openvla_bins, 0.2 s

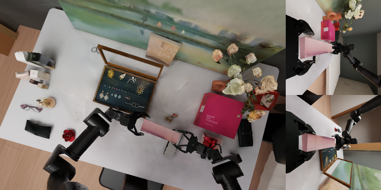R 175 230 977, -86 -30 42, 38 -92 13, 59. L 25 172 984, 90 37 23, -37 93 -6, 90. Camera 1171, 0 -7 -100

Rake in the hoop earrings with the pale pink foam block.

128 128 128 128 128 128 48 128 128 127 128 128 128 117
